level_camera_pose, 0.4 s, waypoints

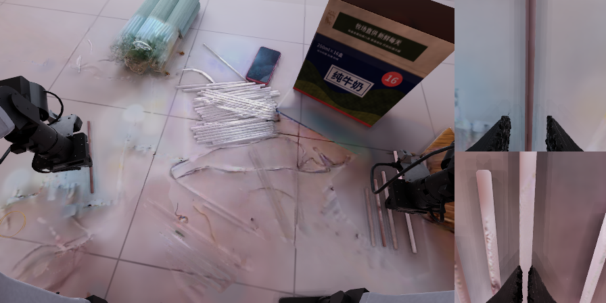R 423 554 119, 0 100 -1, 99 0 -14, 6. L -353 529 212, -2 100 5, 96 1 29, 28. Camera 570, 2 90 43, 100 -2 0
R606639280500600499599500486006 L412632303498600505596501529028

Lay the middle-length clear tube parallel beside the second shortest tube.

R605638280500600499599500486001 L412632303498600505596501529029
